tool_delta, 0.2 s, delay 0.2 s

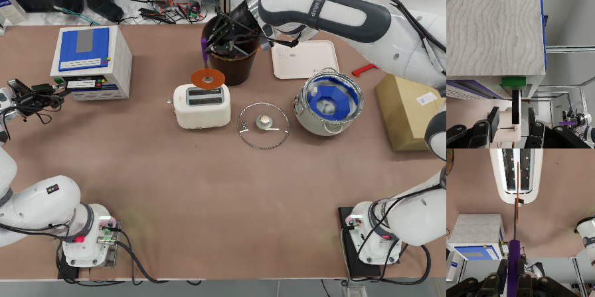R -49 639 564, -73 68 -7, 10 1 -100, 16. L -638 903 592, 87 0 49, 0 -100 1, 36. Camera 1061, -1 94 35, 100 1 0

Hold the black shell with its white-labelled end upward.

R500500500500500500484 L504501521499502501499
